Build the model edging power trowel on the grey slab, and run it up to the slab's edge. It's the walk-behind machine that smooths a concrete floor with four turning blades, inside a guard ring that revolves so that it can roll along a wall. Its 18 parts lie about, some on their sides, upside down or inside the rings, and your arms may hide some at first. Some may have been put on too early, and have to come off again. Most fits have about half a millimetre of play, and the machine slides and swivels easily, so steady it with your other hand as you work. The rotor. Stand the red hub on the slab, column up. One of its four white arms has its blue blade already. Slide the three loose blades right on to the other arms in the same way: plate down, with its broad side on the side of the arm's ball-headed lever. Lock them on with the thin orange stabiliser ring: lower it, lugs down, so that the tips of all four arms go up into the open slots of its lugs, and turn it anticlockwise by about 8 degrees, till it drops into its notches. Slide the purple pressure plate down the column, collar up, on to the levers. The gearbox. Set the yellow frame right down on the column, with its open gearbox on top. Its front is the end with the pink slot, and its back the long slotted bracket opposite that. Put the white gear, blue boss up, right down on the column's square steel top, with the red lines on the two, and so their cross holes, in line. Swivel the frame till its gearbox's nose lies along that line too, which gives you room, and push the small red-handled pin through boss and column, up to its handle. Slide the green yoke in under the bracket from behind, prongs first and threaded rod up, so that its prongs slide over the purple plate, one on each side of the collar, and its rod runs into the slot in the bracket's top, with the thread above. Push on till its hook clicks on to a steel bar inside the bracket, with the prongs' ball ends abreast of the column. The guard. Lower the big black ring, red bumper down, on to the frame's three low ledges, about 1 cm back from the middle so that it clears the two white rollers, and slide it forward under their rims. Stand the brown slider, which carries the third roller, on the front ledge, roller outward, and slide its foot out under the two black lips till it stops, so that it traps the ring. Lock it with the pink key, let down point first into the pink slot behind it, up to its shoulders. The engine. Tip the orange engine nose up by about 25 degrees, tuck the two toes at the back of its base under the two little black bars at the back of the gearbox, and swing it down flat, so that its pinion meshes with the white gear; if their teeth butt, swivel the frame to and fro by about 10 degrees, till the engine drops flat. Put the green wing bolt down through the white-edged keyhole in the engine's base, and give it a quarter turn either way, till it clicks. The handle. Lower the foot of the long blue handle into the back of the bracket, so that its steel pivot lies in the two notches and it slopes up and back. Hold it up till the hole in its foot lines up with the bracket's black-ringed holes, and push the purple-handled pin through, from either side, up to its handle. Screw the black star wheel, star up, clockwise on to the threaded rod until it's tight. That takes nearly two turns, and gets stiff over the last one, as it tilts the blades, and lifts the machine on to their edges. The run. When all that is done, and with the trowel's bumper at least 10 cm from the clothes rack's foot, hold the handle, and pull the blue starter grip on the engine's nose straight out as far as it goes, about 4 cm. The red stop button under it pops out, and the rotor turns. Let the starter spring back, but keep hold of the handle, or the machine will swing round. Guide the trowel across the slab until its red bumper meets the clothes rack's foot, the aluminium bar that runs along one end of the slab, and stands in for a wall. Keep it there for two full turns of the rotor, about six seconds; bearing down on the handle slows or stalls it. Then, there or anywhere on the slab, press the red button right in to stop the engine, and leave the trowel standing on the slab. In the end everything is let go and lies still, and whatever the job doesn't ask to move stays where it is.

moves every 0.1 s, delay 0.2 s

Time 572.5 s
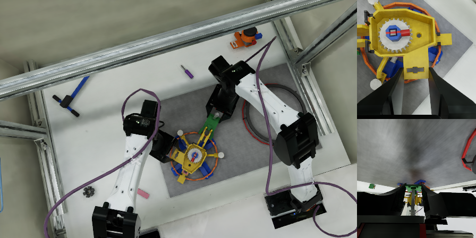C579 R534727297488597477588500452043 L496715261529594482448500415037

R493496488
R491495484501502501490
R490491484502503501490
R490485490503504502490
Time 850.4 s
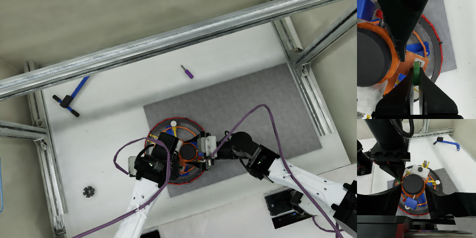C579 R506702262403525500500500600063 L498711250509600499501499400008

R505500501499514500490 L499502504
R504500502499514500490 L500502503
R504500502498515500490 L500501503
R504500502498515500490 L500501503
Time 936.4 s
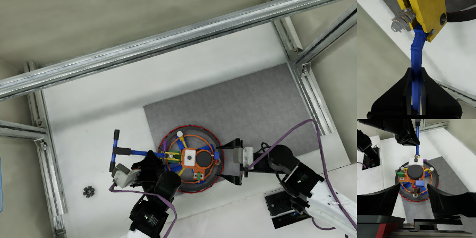C579 R530697255404527506507502600080 L474705262457551574458562433014

R500498501
hold
hold
hold
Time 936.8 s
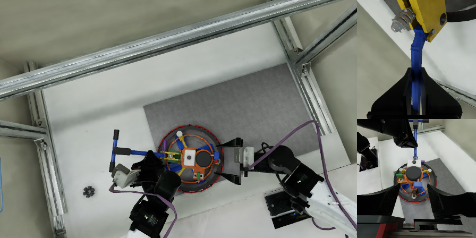C579 R529696256404525508509500600080 L473705262456550574458562433013

hold
R500500499500500500493
R500500499500500500493
R500500499500500500495
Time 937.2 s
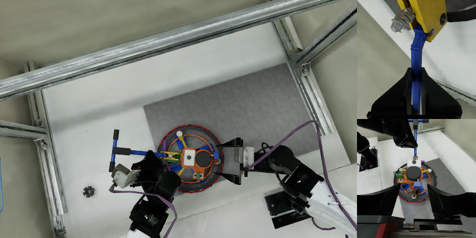C579 R529696256404525508509500600079 L473705262456550575458562434013

hold
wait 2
R495502500
R489505501500501499500
R481508502
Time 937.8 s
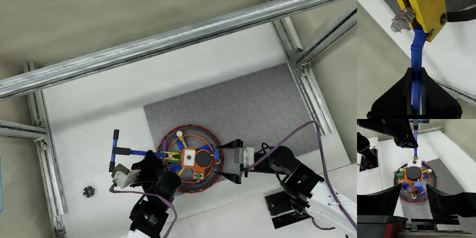C579 R529696256404525508508500600073 L473705262456550575459562434013

R476510504500503499500
R475508507501504500500
R475501509502504502500
R478496510502504503500
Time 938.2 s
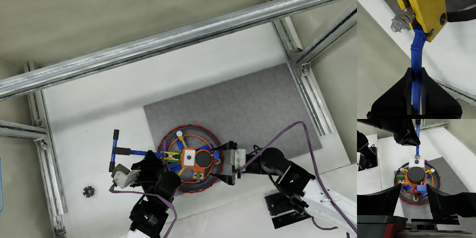C579 R525701254404529507508501600073 L473705262456550575459562434013

R480493510502502504500
R482489507502501504500
R484486507502501505500
R487485506503500504500 L500500500499500500524
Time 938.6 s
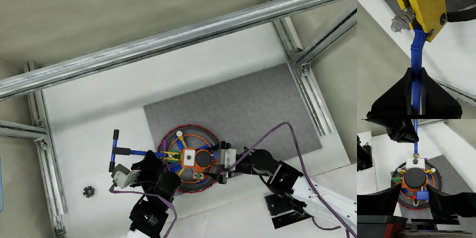C579 R521705255405531510511501599073 L473705262456550575459562434013

R489484506503500504500 L501500500499500500524
R490484505502500504500 L501500500499500500522
R490485505502500504500 L504501500
R490486505502499504500 L505501500
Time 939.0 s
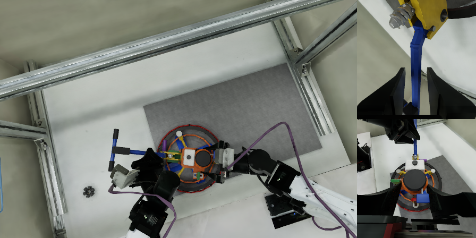C579 R520705256405530511512501599073 L472704262454549574459562433036

R491487504502499504500 L505501500
R495493502 L505501500
R499499500500500500460 L505500500
R501501499500500499460 L505500499
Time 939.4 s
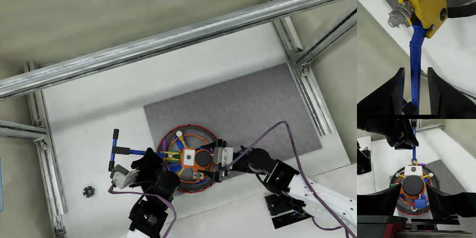C579 R517702257404527512512499599073 L472705262454549574459562433036

R501502499499500499460 L507498496
R501502499500500499460 L509497492
R501502499500500499460 L512491485
R501502499 L511485480
